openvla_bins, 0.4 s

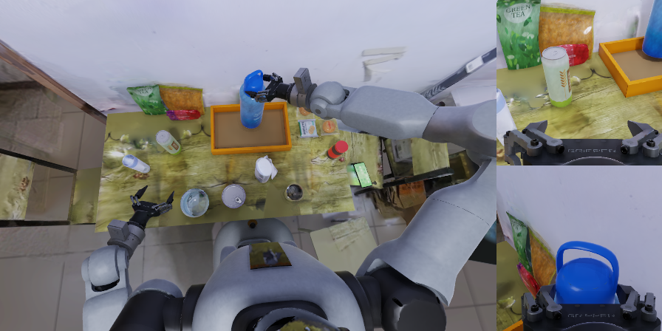R 15 -302 759, -73 -39 56, 58 -79 21, 76. L -330 85 767, 14 -62 77, 98 20 -2, 102. Camera 957, 1 -26 -97

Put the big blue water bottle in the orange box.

128 130 136 128 128 128 123 128 128 128 128 128 128 255
